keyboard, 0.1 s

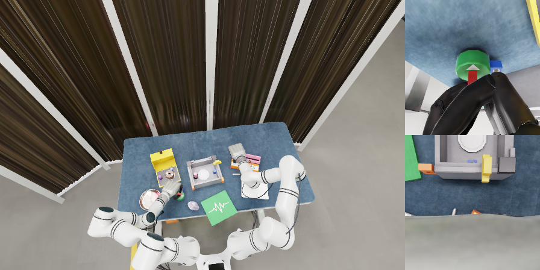R 153 1148 587, -29 96 -5, -26 -2 97, 22, tips -17 98 107, -35 118 134, -30 86 77, -42 86 60, -61 80 54. L -169 1249 402, 48 86 -18, 33 1 94, 11, tips 8 95 106, 32 109 138, 31 83 84, 45 84 68, 61 80 58. Camera 1296, -2 83 55, 100 3 0

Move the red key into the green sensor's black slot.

R> a3 r11 s2 q2 z13 thumb 0 0 1 index 0 2 1 L> z15
